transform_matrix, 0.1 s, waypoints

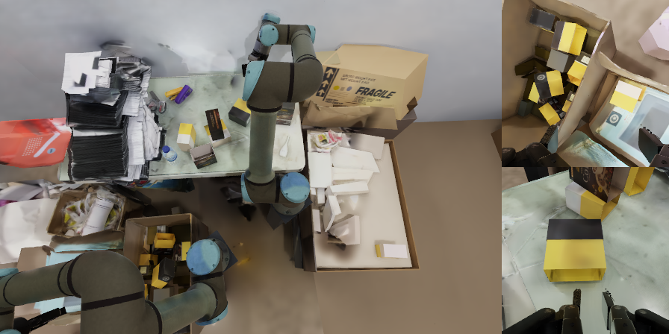R 548 -400 109, -20 55 -81, 93 38 3, 25. L 152 738 166, 1 -22 -98, 18 96 -21, 87. Camera -110 84 1186, 27 -20 -94, -60 -80 0
right matrix: -0.322 0.925 -0.201 0.548 0.745 0.378 0.550 -0.400 0.585 0.027 -0.811 0.109; gripper: 0.025
left matrix: -0.983 0.182 0.014 0.152 0.174 0.961 -0.216 0.738 -0.053 -0.210 -0.976 0.166; gripper: 0.087

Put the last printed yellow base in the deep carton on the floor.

right matrix: -0.334 0.907 -0.255 0.559 0.723 0.421 0.548 -0.352 0.605 -0.001 -0.797 0.066
left matrix: -0.983 0.182 0.014 0.152 0.174 0.961 -0.213 0.738 -0.052 -0.207 -0.977 0.167; gripper: 0.088
